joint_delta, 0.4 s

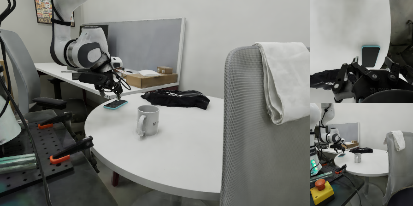R joints 28 32 2 -146 3 199 -2, 443 255 53, 31 19 -93, -48 88 2, 87. Camera 71 -529 322, 61 73 -32, 78 -63 6

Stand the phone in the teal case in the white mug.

R523521484504510537497501
